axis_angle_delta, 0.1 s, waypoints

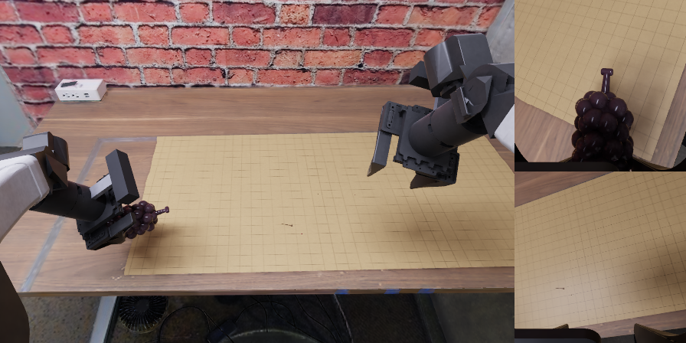R 384 -189 225, 53 7 -85, -21 -95 -21, 74. L 393 327 90, 38 -40 -83, -90 -38 -23, 61. Camera 7 45 641, 69 -1 -72, -2 -100 -1

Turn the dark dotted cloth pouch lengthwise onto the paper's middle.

right position: 0.0 3.7 -2.1; rotation: 0.48 0.81 -0.35 17.8
left position: -0.9 -8.9 1.9; rotation: 0.01 -0.30 0.95 11.7; gripper: 2.0
